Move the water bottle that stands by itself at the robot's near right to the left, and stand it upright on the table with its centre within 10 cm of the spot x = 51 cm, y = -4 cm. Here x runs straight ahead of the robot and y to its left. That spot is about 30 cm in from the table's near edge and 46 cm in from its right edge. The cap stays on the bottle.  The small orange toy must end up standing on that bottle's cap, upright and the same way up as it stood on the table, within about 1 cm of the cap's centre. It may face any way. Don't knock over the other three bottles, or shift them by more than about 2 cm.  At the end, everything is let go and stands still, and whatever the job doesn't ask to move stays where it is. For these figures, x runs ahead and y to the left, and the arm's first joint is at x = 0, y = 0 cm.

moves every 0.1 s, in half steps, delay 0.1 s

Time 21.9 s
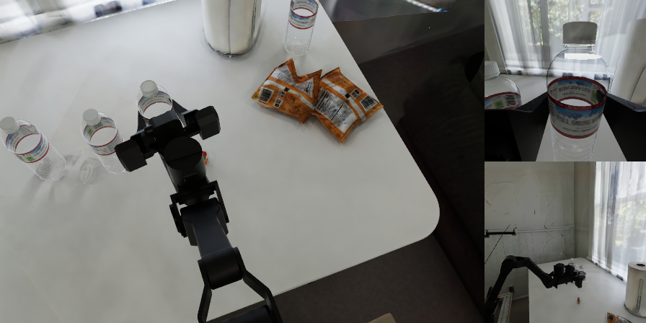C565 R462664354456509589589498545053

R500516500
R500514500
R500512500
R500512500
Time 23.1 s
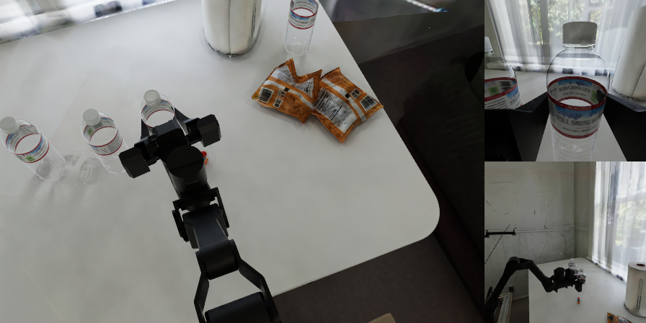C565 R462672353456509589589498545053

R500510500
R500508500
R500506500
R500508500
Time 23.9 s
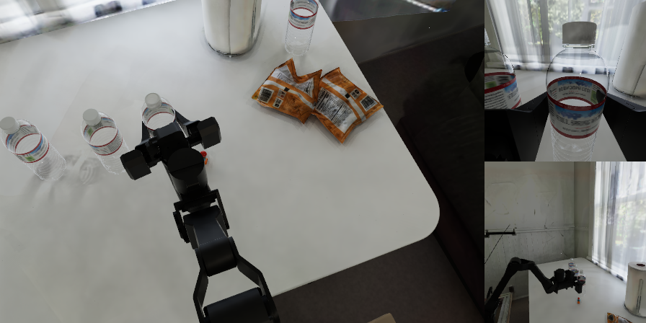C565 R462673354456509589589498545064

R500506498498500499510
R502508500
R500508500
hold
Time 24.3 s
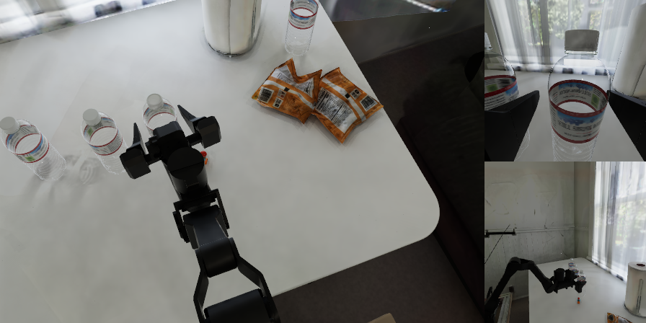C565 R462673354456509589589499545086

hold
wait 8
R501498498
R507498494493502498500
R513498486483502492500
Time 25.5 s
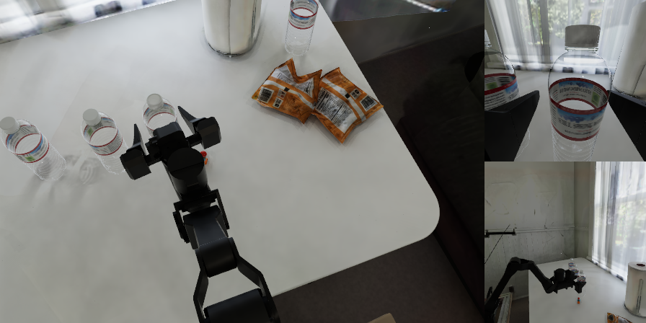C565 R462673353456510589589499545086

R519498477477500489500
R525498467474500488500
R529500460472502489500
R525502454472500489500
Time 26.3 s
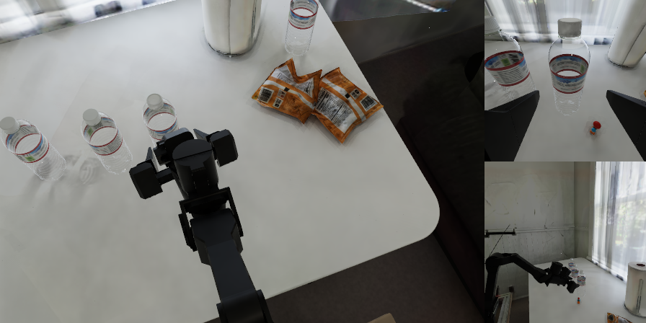C565 R471673339460543581590500544086

hold
hold
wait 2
R518526506492494492500
R557584512476482479500
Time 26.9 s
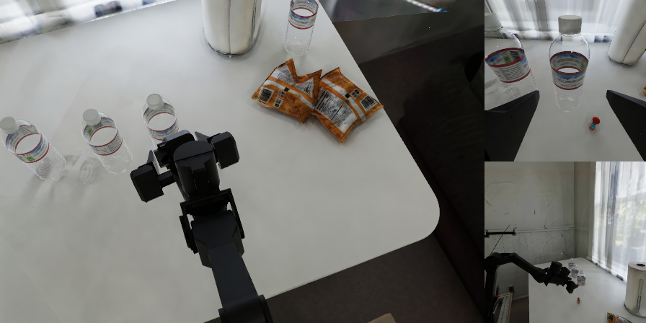C565 R471673339460545580589500545086

R591626510462472475500
R582608500467476484500
R538550496484488494500
R504510499
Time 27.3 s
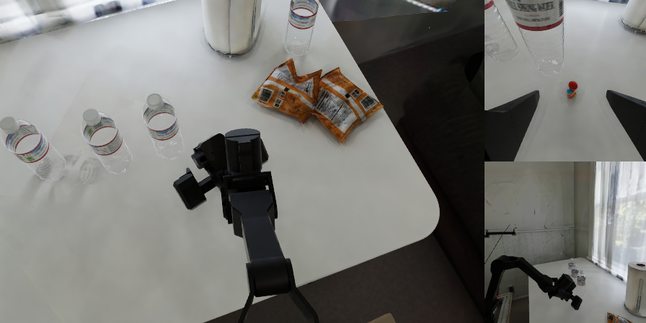C565 R486692339456564562582500558086

hold
hold
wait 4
R496506507500500500495
R491514515500500500495
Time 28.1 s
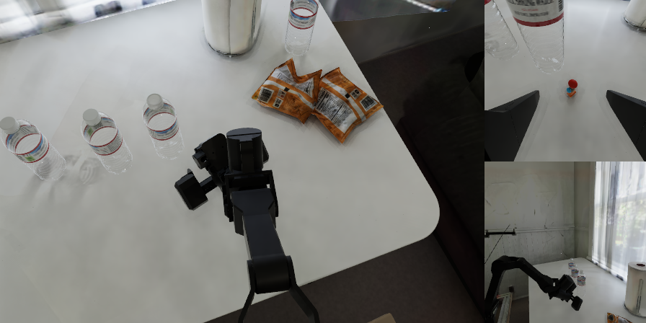C565 R485693340456565562581500559084

R494512510500500500492
R494510510500500500492
R493512512500500500492
R493512512500500502492
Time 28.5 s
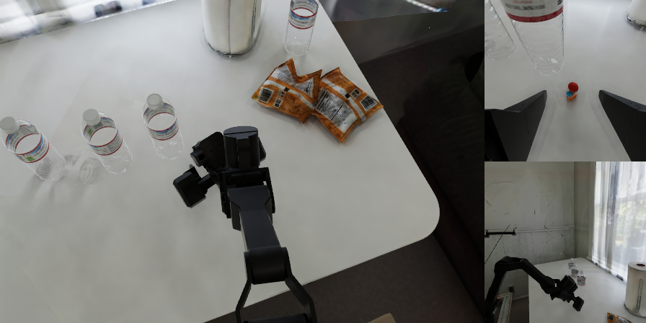C565 R484695342456565562581500559069

R492510510500500502492
R492510510500500500492
R492510508500500500492
R494508508500500500495
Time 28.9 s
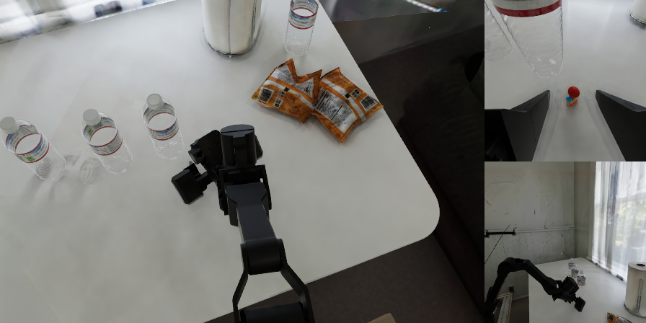C565 R483697344455564562581500559058

R496506507500502500492
R496506507500502500492
R497506505500500500492
R499504502500500500492
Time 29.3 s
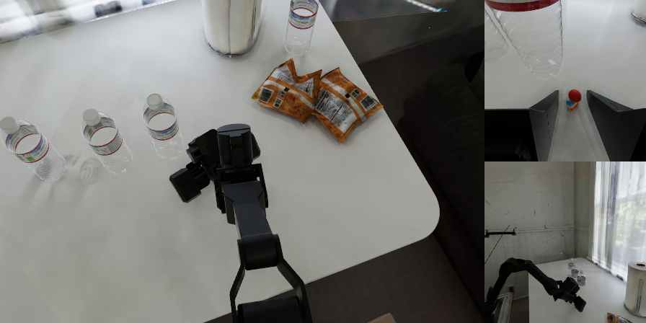C565 R482699345456565562581500558039

R500502502500500500492
R500500500500500500492
R500500500500500500492
R500500500500500500492
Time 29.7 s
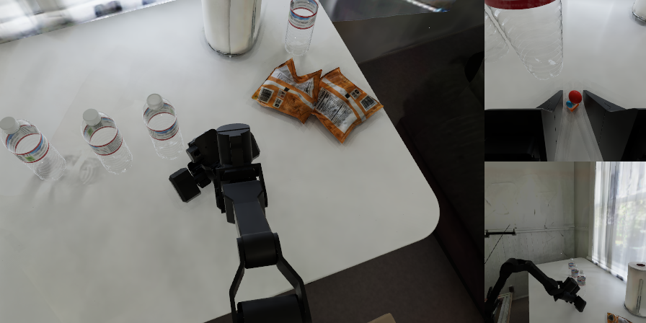C565 R481699345455565562581500558020

R500500500500500500493
R500500500500500500492
R500500500500500500494
R500500500500500500495
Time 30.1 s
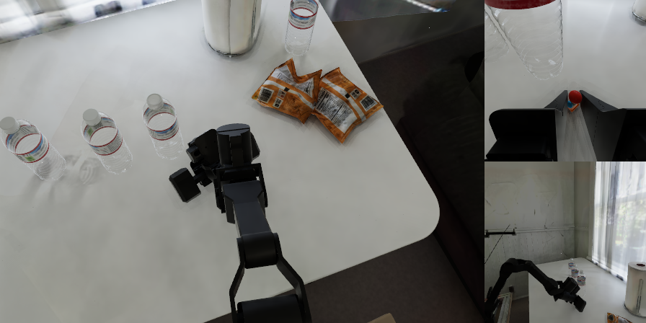C565 R481699345455565562581500558013

R500500500500500500495
R500492500500500500495
R500482500500500500495
R500476500500500500495
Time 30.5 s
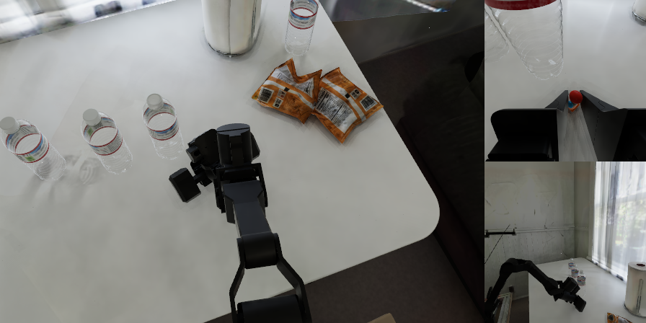C565 R481699345455565562581500558012

R500476502500500500506
R500486500
R500494500
hold
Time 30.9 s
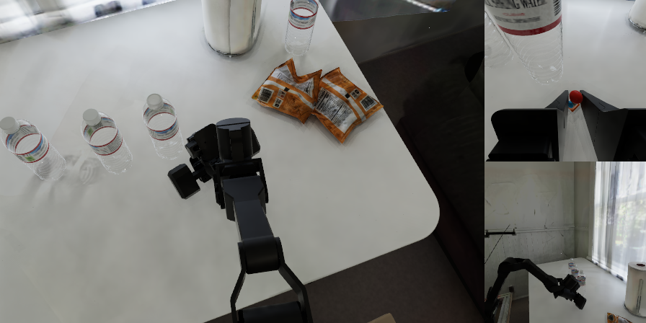C565 R481695345455565562581500558012

hold
R499490504
R499464513
R497426521500502500500
R496392526502504500500
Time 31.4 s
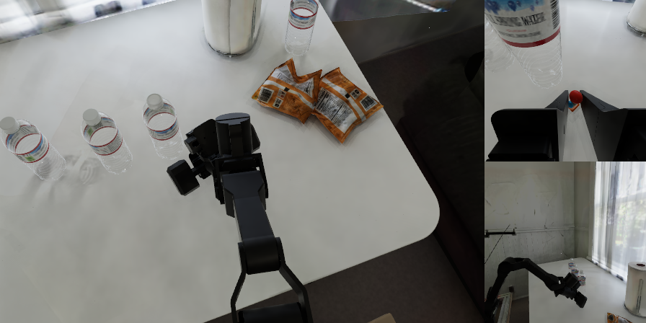C565 R481691347456565562581500558012

R497370519502506500500
R498360507
R500360494500504500500
R502374483500504500500
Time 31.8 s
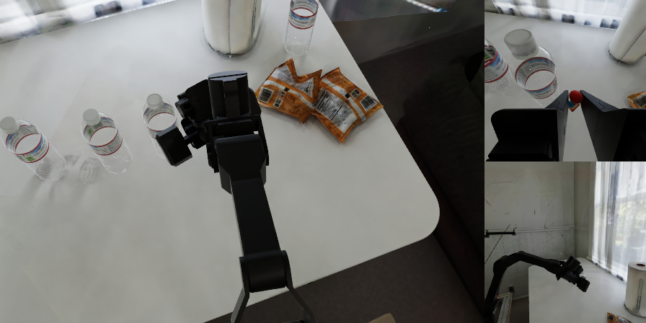C565 R481665351458564564583500556012

R503400481
R502440483
R500476492
hold
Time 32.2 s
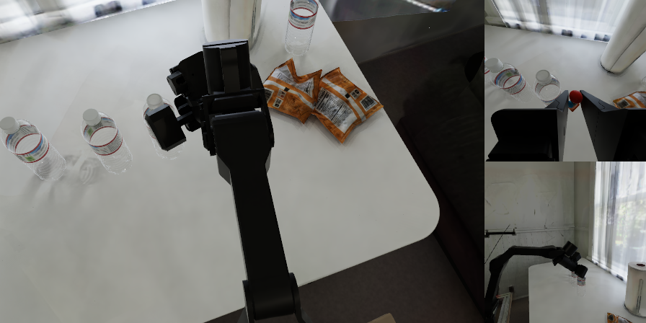C565 R481648348459564564584500554012

hold
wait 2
R492500500498504500500
R468500498498512500500
R442498492498522500500
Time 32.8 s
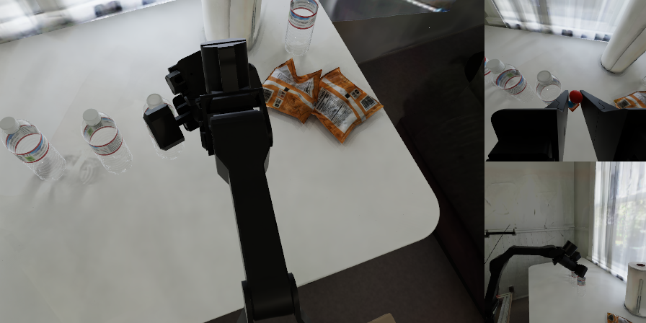C565 R481647348459564564584500554012

R431494489500526500500
R434490486500524502500
R458492490502518501500
R482494494502508501500
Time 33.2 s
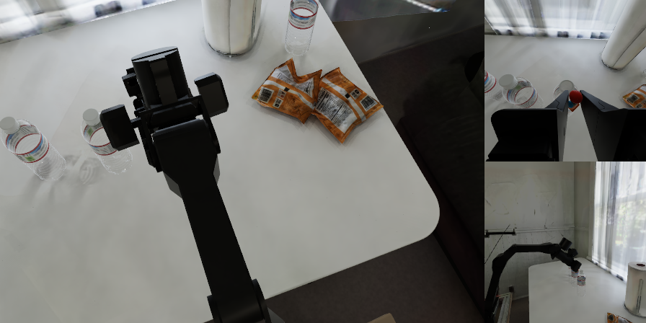C565 R467647345470565570592500539012

hold
hold
hold
hold
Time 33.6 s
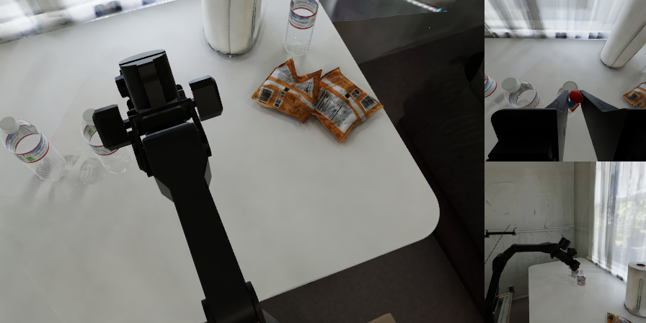C565 R466646345472564571593500536012

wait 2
R496500509
R494502516
R492502518
R494504516
R493504514
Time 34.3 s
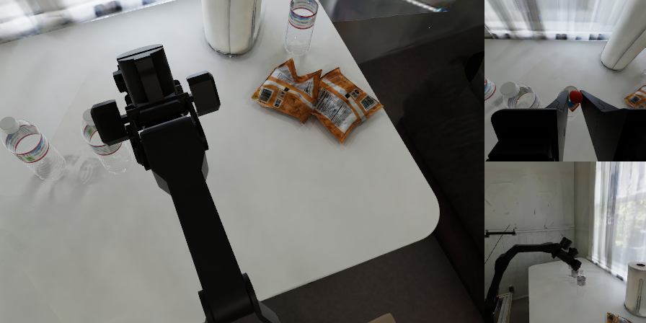C565 R465646348472564571593500537012

R495502512
R495504512
R496504507
R496504507
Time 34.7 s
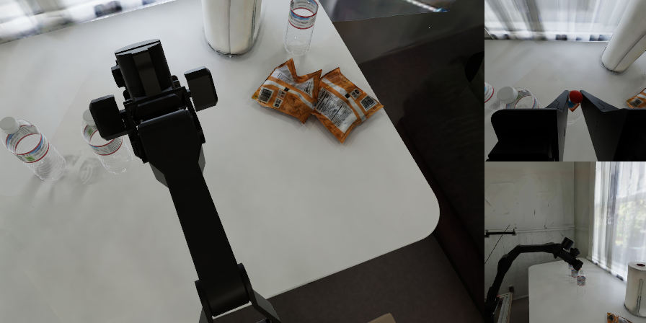C565 R464647350472564571593500537012

R496502507
R496502509
R496504509
R496504509
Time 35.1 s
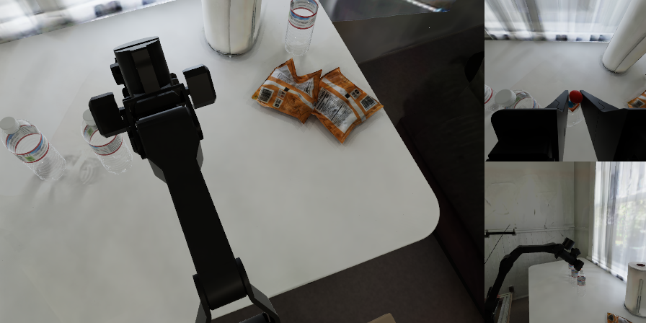C565 R463648351472564571593500537012

R498504507
R497504505
R499508504
R499510504
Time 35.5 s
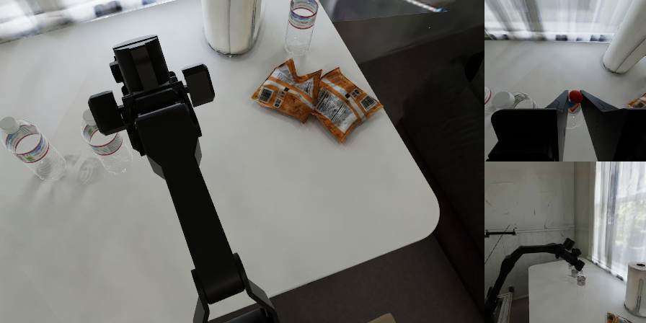C565 R463648353472564571593500537012

R499510502
R499510502
R499508502
R498506500
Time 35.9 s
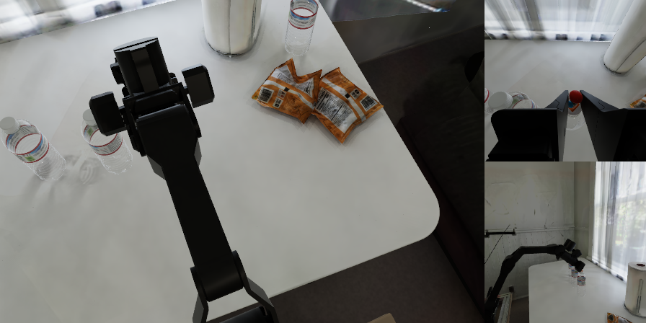C565 R462650353472564571593500537012

R500504500
R500500500500500500538
R500500500500500500538
R500500500500502500526
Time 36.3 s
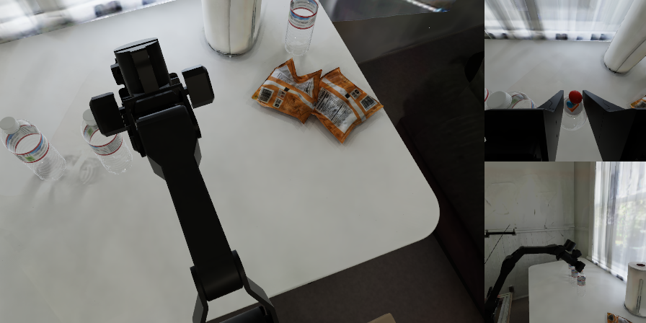C565 R462650353472564571593500537034

hold
hold
hold
hold
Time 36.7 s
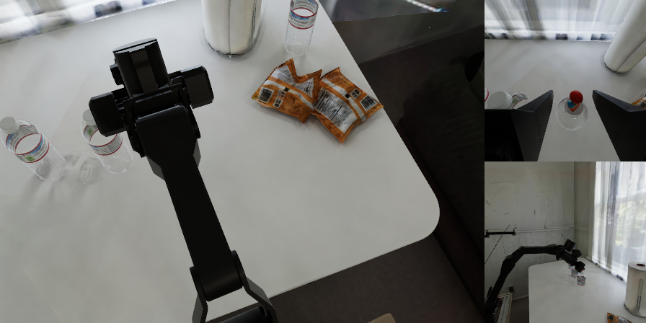C565 R462650353472564571593500537050

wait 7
R508482482
R524444440
R538418406
R534430415
R516468459
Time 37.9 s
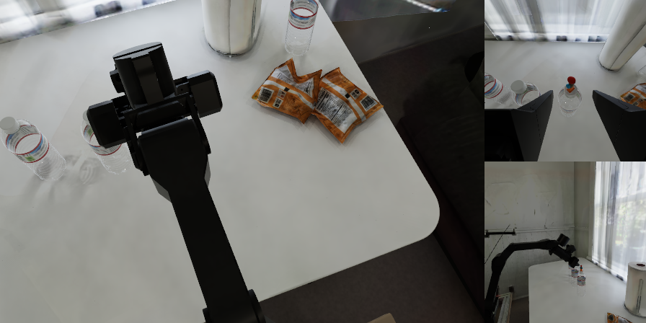C565 R466641343472564571593500537050

R504498491
hold
hold
hold
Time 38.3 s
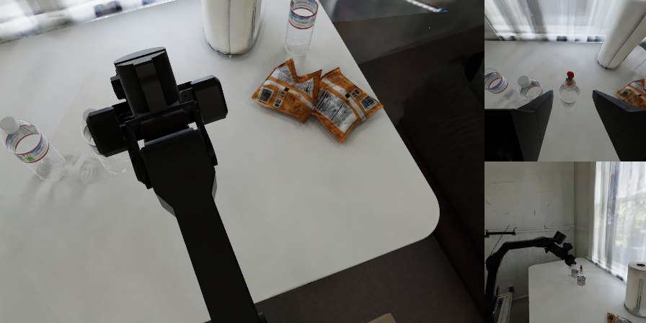C565 R468637338472564571593500537050

hold
hold
hold
hold
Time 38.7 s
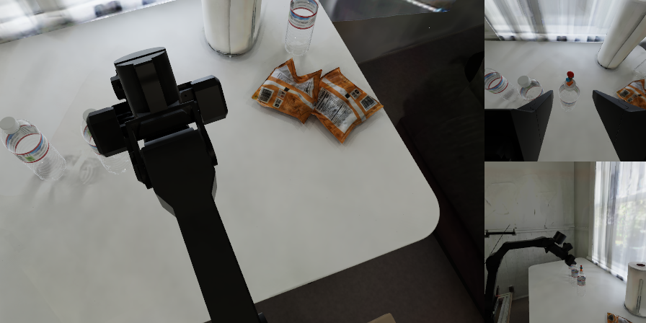C565 R468637338472564571593500536050

hold
hold
hold
hold
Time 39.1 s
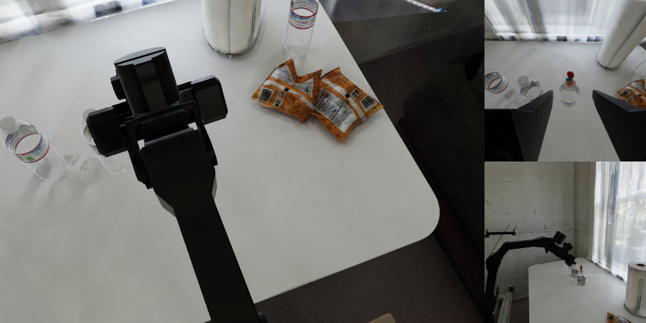C565 R468637338472564571593500536050

hold
hold
hold
hold
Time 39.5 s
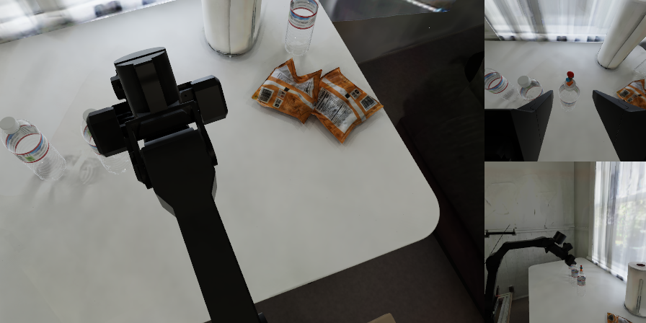C565 R468637338472564571593500536050

done
